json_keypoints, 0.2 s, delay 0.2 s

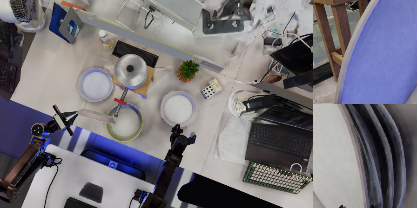R 439 -308 74, 67 17 -72, -70 -16 -69, 14. L 324 186 225, 78 -62 -5, -62 -77 -17, 3. Camera 426 -190 1514, 6 2 -100, 36 -93 0
{"right": {"points": [358.5, -328.8, 160.8, 451.3, -305.4, 86.4, 427.1, -311.0, 62.5]}, "left": {"points": [230.7, 260.7, 231.4, 317.4, 177.4, 223.1, 331.6, 194.9, 227.0]}}

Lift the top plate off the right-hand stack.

{"right": {"points": [369.3, -325.7, 154.3, 461.1, -303.0, 78.8, 439.4, -308.0, 57.3]}, "left": {"points": [255.5, 289.9, 210.2, 347.3, 221.7, 172.5, 351.4, 236.9, 160.2]}}
